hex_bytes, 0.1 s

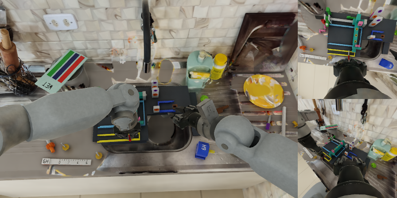R 90 774 373, -44 69 57, 80 0 60, 35. L -73 841 293, 1 100 2, 99 -1 17, 8. Camera 952, 0 88 48, 100 0 0

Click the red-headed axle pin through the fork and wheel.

800800800800800800A967E383D8507FE805870FFF
